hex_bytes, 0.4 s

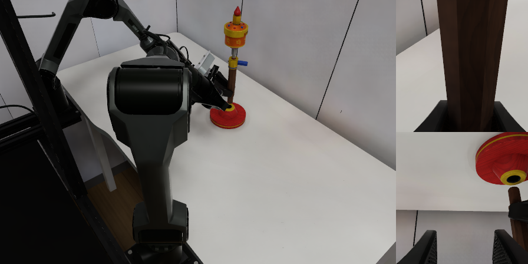R 40 500 637, 47 78 41, -65 -1 76, 33. L 102 591 808, 92 29 -28, -30 2 -96, 22. Camera 702, 0 69 72, 100 0 0

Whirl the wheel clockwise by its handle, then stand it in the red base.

800800800800800800AAF7F98037FD804801812E38
